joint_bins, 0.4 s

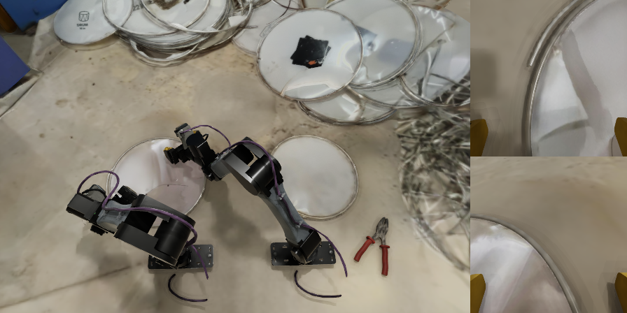R joints 45 136 71 42 0 8, 416 224 19, 65 65 -39, 66 -74 -12, 92. L joints 66 77 30 -19 21 9, 162 406 41, 48 20 -85, 72 -64 26, 92. Camera -139 38 966, 46 -2 -89, -3 -100 1

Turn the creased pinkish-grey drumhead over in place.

129 134 132 128 129 129 255 127 133 125 137 127 126 255
